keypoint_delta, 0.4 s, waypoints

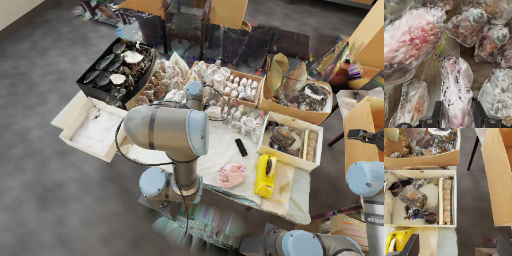R 597 633 322, 19 88 44, 93 -2 -37, 87. L 37 989 694, 9 96 28, 98 -14 17, 38. Camera 1067, 0 86 51, 100 0 0

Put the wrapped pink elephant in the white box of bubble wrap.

L500479501462505493537495506
